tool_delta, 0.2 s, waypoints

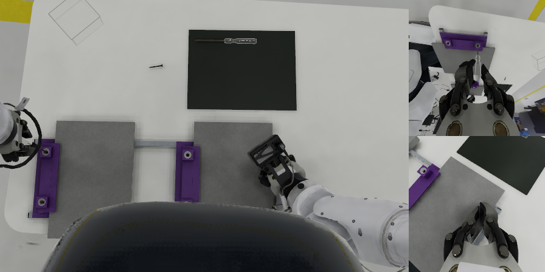R 132 1019 140, -42 66 62, 82 -1 57, 0. L -353 891 151, -2 100 -3, -7 2 100, 12. Camera 1062, 0 98 18, 100 0 0

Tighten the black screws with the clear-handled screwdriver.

R496499500500499500500 L502497502501500505493
